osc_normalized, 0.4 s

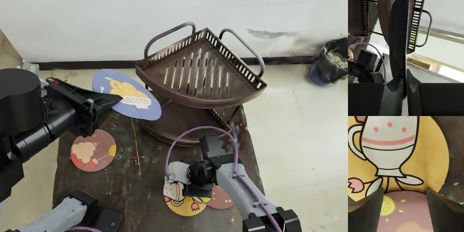R 208 -62 21, -16 38 -91, 94 35 -2, 61. L 205 164 464, 87 -15 -46, 45 -12 88, 3. Camera 8 -2 895, 43 9 -90, 33 -94 6

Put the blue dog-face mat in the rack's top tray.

[0.067, -0.101, 0.000, 0.006, 0.005, -0.119, -0.41, 0.130, -0.247, 0.047, 0.002, -0.086, 0.030, 1.00]
